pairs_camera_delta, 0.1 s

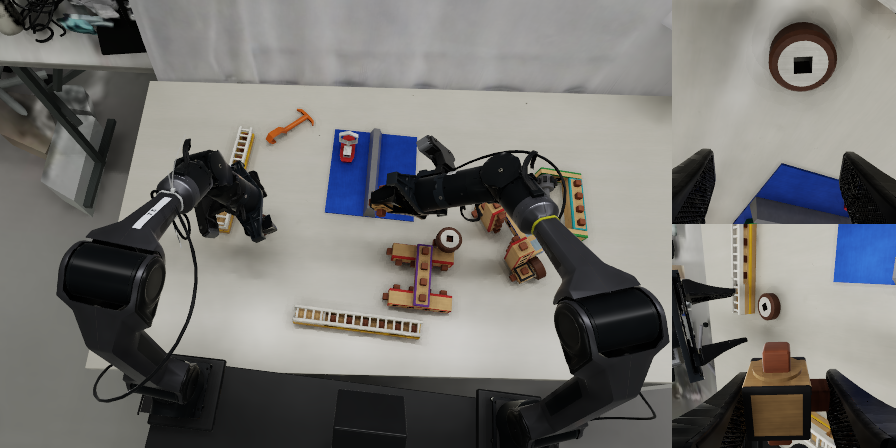R 90 -41 839, -74 12 66, 66 31 69, 42. L -143 -24 929, 31 27 91, -31 -88 36, 72. Camera 950, 2 -39 -92

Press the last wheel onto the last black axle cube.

R: position x=+0 y=+0 z=+0 grip=-42 | L: position x=-21 y=+5 z=+19 rotation rx=-1.3 ry=-3.5 rz=-1.4 grip=-1
